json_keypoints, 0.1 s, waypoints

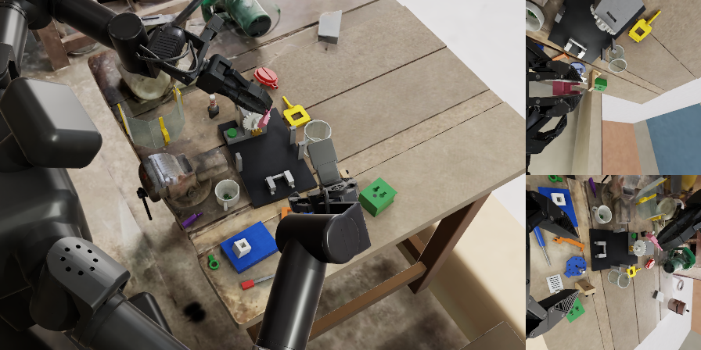R 517 -160 199, 25 60 -76, 96 -24 13, 91. L 515 73 241, 61 -59 -53, 27 -48 84, 23. Camera 103 -640 1211, 27 47 -84, 87 -49 0
{"right": {"points": [487.0, -232.7, 289.6, 464.0, -146.7, 191.9, 570.5, -173.8, 205.9]}, "left": {"points": [442.2, 143.9, 304.6, 521.2, 63.0, 259.0, 509.7, 83.5, 222.9]}}

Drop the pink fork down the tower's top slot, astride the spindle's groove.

{"right": {"points": [487.2, -232.4, 289.8, 463.6, -147.1, 191.5, 570.9, -173.4, 206.1]}, "left": {"points": [437.9, 102.7, 301.3, 511.0, 23.9, 246.8, 501.5, 29.5, 229.9]}}
